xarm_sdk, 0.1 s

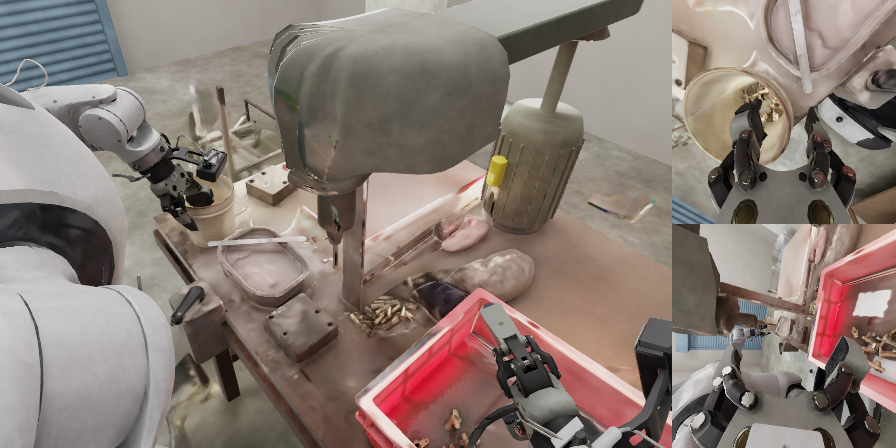R 326 -421 290, 64 71 -30, 11 -48 -87, 121. L 339 227 96, 31 -29 -91, -81 -58 -9, 56. Camera 13 -484 687, 55 53 -64, 69 -72 0
right.set_servo_cartesian([326.4, -421.0, 289.9, -109.2, -22.4, -34.5])
right.set_gripper_position(850)
left.set_servo_cartesian([338.7, 227.0, 96.5, -174.4, -24.2, -56.5])
left.set_gripper_position(392)

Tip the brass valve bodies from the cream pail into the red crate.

right.set_servo_cartesian([326.5, -420.9, 289.9, -109.2, -22.5, -34.6])
left.set_servo_cartesian([338.7, 227.0, 91.4, -174.4, -24.1, -56.4])
left.set_gripper_position(389)
